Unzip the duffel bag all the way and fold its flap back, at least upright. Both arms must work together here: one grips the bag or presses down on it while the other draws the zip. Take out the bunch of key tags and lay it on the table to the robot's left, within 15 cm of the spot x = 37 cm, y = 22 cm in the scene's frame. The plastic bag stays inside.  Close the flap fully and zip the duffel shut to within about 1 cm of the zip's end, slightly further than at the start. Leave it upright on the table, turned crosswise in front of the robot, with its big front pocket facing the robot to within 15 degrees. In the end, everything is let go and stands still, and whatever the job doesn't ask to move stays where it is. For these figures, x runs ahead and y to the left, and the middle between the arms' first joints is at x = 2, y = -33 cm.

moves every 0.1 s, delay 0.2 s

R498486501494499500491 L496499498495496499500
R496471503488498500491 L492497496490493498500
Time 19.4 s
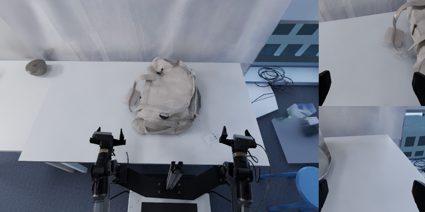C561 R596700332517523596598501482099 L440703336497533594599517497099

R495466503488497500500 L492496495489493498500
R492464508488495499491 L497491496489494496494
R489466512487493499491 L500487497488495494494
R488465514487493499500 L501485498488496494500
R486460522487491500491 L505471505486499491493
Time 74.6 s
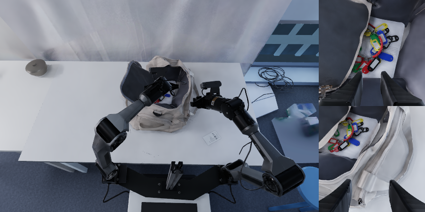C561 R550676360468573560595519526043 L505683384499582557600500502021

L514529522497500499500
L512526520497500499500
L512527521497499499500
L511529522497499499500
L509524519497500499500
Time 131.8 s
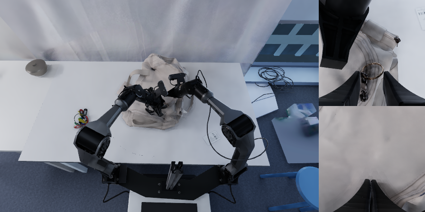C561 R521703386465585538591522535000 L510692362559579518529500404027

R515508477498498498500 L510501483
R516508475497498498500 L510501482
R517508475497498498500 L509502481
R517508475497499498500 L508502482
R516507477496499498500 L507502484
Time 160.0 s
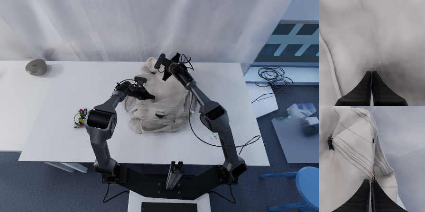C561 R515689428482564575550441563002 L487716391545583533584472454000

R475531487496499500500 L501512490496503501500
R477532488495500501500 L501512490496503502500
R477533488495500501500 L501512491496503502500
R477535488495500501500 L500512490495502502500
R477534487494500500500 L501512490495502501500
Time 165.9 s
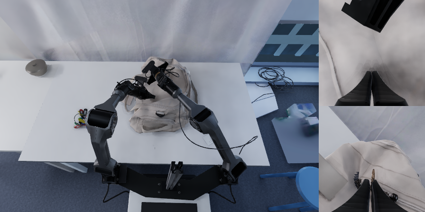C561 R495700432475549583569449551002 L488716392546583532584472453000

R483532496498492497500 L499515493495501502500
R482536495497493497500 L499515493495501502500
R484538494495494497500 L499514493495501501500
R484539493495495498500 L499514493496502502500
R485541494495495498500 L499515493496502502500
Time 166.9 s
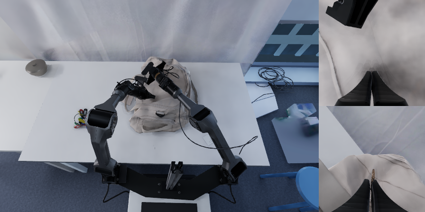C561 R490701435463542583563446555002 L488716392546583532584472453000

R495536493493499497500 L499514493496501502500
R497533493493500496500 L499515493495501502500
R497532493493500496500 L499515493495501502500
R497531493493500496500 L499515493496502501500
R498528494494500496500 L499514493496502501500
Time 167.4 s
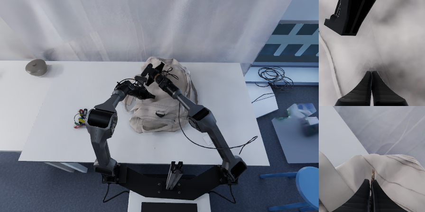C561 R489704434461543582561446558002 L488716392546583532584472453000

R499521495495500497500 L499514493495501502500
R500515496497500497500 L499515493495501502500
R500512496498500496500 L499514493495501501500
R500509497499500496500 L499514493496501502500
R499506498500499497500 L499514493496502502500
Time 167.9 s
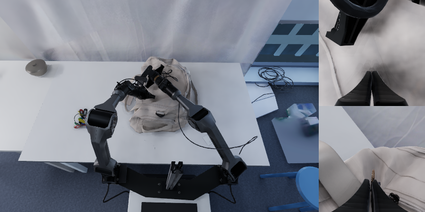C561 R488709433461547580563450560002 L488716392546583532584472453000

R498504499501498497500 L499514493495501502500
R497500499 L499514493496502502500
R497499499 L499514493496502502500
R497499499 L499515493496502502500
R497500500 L499514493496502502500
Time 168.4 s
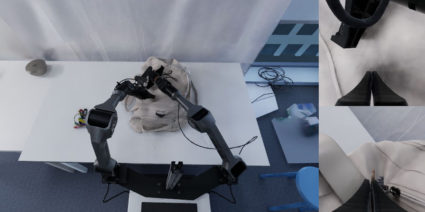C561 R489711433463549579562449560002 L488716392546583532584472454000

R497499500 L499514493496502502500
R498499500 L499515493496502502500
L499515493496502502500
L499515493496502502500
L499514493496502502500
R497500500 L499514493496502502500
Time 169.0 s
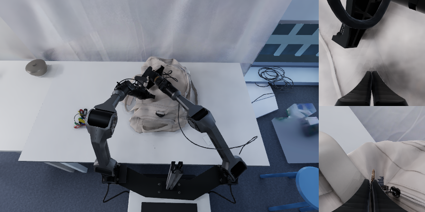C561 R489711433463549579561449561002 L488716392546583532584472454000

R496501501 L499515493496502502500
R496502501 L499515492496502502500
R495503501 L499515492495502502500
R496503500 L500515491495503502500
R497504499498502502500 L500515491495503502500
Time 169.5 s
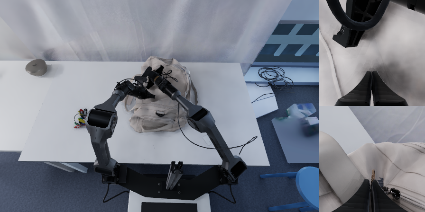C561 R489711433463548579559447560002 L487716393546583533584472454000

R498504498498502502500 L500515491495503502500
R498504497497502503500 L500515491495503502500
R498504497497502503500 L501514491496504502500
R498504497497502503500 L500515490496504502500
R498504497497502503500 L500515490496504502500
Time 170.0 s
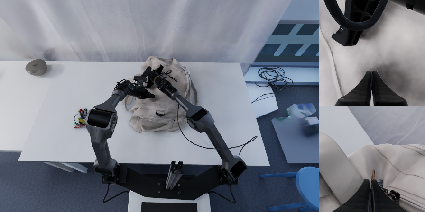C561 R488711434463547580559446560002 L487716393546583533585471455000

R499504498497501502500 L500515491496504502500
R499503498498501502500 L501515491495503502500
R499503498 L501514490495503502500
R499503498 L501514490495503502500
R499503498 L501515490495503502500
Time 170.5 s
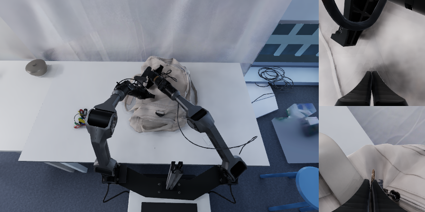C561 R488711434463547580559446560002 L487716393546583533584471455000

R499503498 L501515491495503502500
R500501499 L500514491495503502500
R502499500 L500515490495503502500
R502498500499500500516 L501515490495503502500
R502499500499500500516 L501515491495503502500
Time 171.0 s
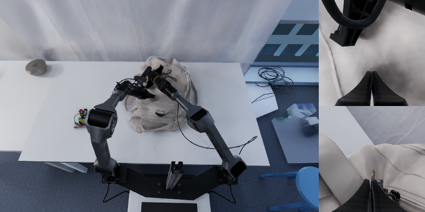C561 R488711434463547580560447559002 L487716393546583533584471455000

R501497501500500500510 L500515490495503502500
R501487503 L501514491495503502500
R504487504503500499500 L501514491495503502500
R505486505503500499500 L501514490495503502500
R508478502 L501514490495503502500
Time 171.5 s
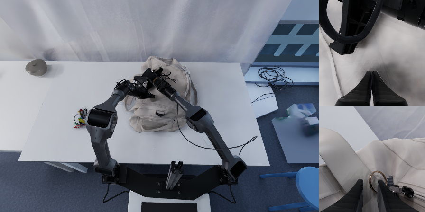C561 R487714432463550578561450561016 L487716393546583533584471455000

R511471497 L501514491495503502500
R512464493 L500515491495503502500
R513457492503500502500 L501515490495503502500
R519448492505500503500 L501514490495503502500
R523439492506500505500 L500514491495503502500
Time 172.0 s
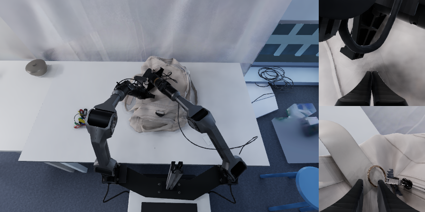C561 R490714430465554576558449563016 L487716393546583533584471455000

R527431492508499506500 L501515491495502502500
R527423493509499508500 L500515490495502502500
R515428497510498509500 L500515491495502502500
R513429496507501512500 L500515491495502502500
R521443493500504510500 L500515490495502502500
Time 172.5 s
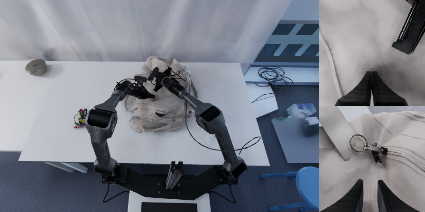C561 R502707425468559575557449564016 L487716393546583533584472453000

R533457492493508508500 L500515491495502502500
R539462492489510508500 L500515491495502502500
R540462491487511508500 L500515490495502502500
R539460491487511508500 L500514490495502502500
R535458492489510508500 L500514491495502502500
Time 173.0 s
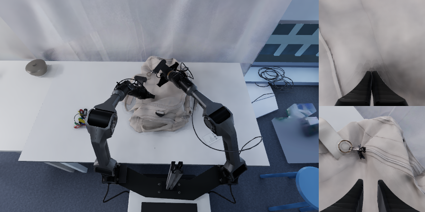C561 R510695420469564570567462564016 L487716393546583533584472453000

R531458494493509508500 L500515491495502502500
R526461496495508507500 L500515490495502502500
R518465499500506506500 L500514490495502502500
R516467500501505506500 L500515491495502502500
R515468501501505506500 L500514491495502502500
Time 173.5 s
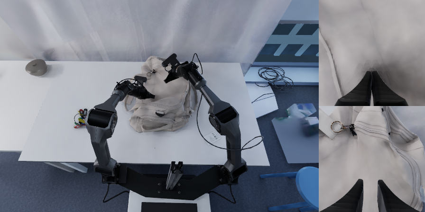C561 R521690415474577558576479562016 L487716393546583533584472453000

R515467501501505506500 L501514490495502502500
R514467502502505505500 L500515490495502502500
R513469502502505505500 L500515491495502502500
R513470503502505505500 L500514491495502502500
R513472503502505505500 L500514490495502502500
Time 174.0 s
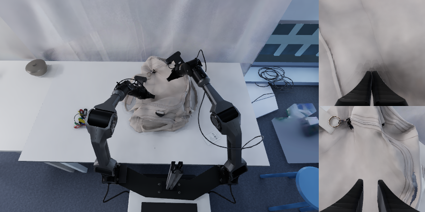C561 R525687413474580554579485560016 L487716393546583533584472453000

R512475504503505505500 L501515490495502502500
R509477505504504504500 L500515491495502502500
R507477506505503504500 L500514491495502502500
R505477506506503504500 L500514491495502502500
R505477506506502503500 L500514491495502502500
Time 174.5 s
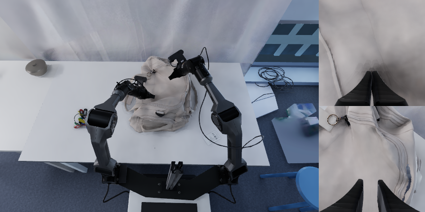C561 R528685412475582551581489558016 L487716393546583533584472453000

R505477507506502503500 L500514490495502502500
R505478507506502503500 L500515490495502502500
R505482505506502503500 L500515491495502502500
R503487503504502502500 L500514491495502502500
R501490502503501501500 L500515490495502502500
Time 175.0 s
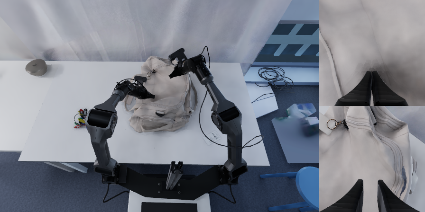C561 R528683413474581553581489557016 L487716393546583533584472453000

R501496501 L500515490495502502500
R500498500 L500514491495502502500
L500514491495502502500
L500515491495502502500
L500514491495502502500
L500514490495502502500
L500515491495502502500
L500515491495502502500
R510504490499496500500 L500504490495502502500
R520508480497493500500 L500494490495502502500
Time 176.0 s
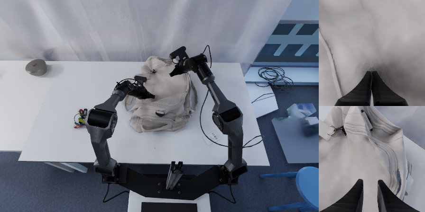C561 R529680413474579555582489556016 L487716393546583533584472453000

R527510474496490500500 L500486490495502502500
R528512472495489500494 L502478492496502501500
R528513471494488500494 L504469496
R526513471494489500500 L506462502
R526513470494489501500 L514460516505501502500
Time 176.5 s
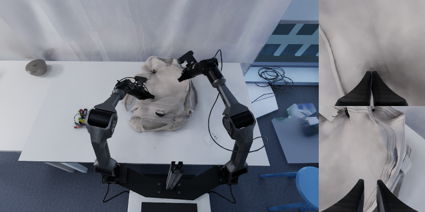C561 R538682404469581550577491563013 L486716390543586526584471454000

R526514468494488501500 L523462526508502505500
R526515468494488500500 L527466530509503507500
R526515467493487500500 L529471531510503508500
R526515466493487500500 L530472533511502508500
R525515466493488501500 L530472534512501507500
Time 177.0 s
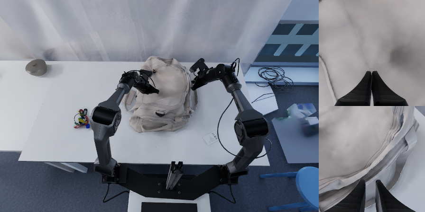C561 R551685393462583540567495574011 L493709396538589525585478451000

R521519467493488501490 L531472534513502506500
R518523469493488501490 L531472535513502506500
R513523473493489501500 L528473531512502505500
R506530477495492501500 L520483521508501504500
R500537480497496502500 L512493512504500502500
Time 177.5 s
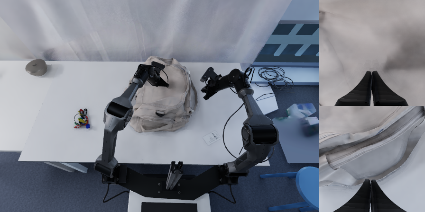C561 R562691381458586529556500583000 L504708409527590534584495446000

R496537484498498502500 L508497507
R493535489 L506494505502500500500
R491531492 L506495503
R490528493 L506497501500500500500
R489524493 L506498499
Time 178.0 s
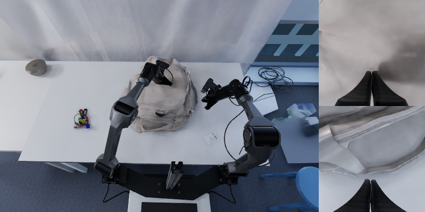C561 R563704375457587525554502584000 L507710414523591536584500445000

R491517494 L506497498
R489514495498498502500 L506497497
R487512495498498502500 L506499497
R486512495497498501500 L506500496
R486513495497498501500 L505501496
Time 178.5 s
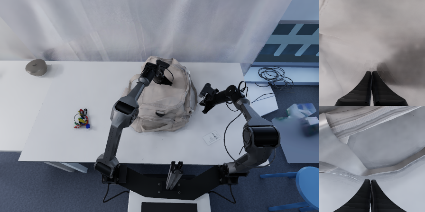C561 R561710374457586527554501584000 L507711415522590536584501446000

R487512495497499501500 L505503496
R488513494497499501500 L506503496
R488513494496500502500 L505504496
R490511495496500502500 L505504495
R493509495496500502500 L505504495
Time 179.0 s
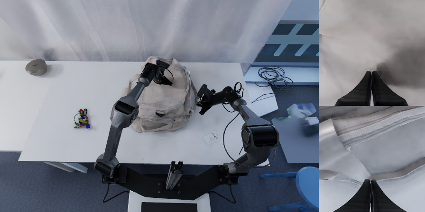C561 R557712373457586527552499585000 L507711415523590537584501446000

R494508495496500502500 L505504495
R495508495496500502500 L505504495
R495508495496500502500 L505504495
R495508494496500502500 L506504495
R496507495497500501500 L505504495
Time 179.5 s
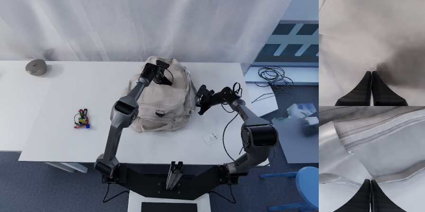C561 R556713373456586527552500585000 L507711415523590537584501446000

R497504497 L505504495
R499501499 L505504495
R500500499 L505504495
L505504496
L505504495
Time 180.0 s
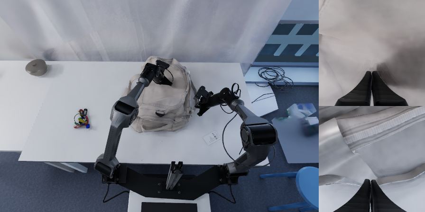C561 R555715372455586524552503585000 L507711415523590537584501446000

L505504495
L505503496
R491500499 L505503496
R482500498 L505503496
R471499492 L505503496
R466499487 L505503496
R476499490 L505503496
R470500487501502499500 L505503495
R461500484500503500500 L507503495
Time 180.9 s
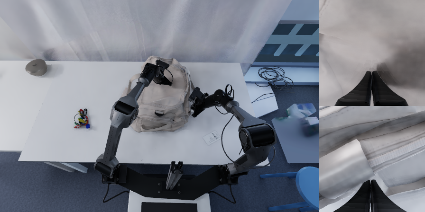C561 R548715370456586525554503584000 L507711415522590538584502446000

R466501485 L508504494
R464502485499503501500 L512504493497501499500
R462502485499504500500 L515504491497502498500
R460503484499506500500 L516504490497502498500
R461503484499506500500 L518504489497503498500
